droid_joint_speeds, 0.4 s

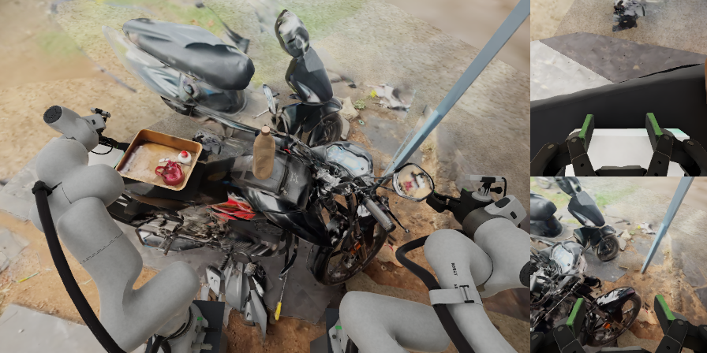R joints -9 -70 -37 -173 -4 159 -38, 354 -495 1199, 85 0 -53, 3 -100 4, 91. L joints 47 52 -15 -74 -5 142 57, 685 750 903, 38 -2 -93, -21 -98 -6, 72. Camera -120 23 1950, 54 2 -84, 6 -100 2

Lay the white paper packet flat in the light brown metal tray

[0.00, 0.00, 0.00, 0.00, 0.00, 0.00, 0.00, 0.00, 0.00, 0.00, 0.00, -0.01, 0.00, 0.00, 0.00, 0.21]
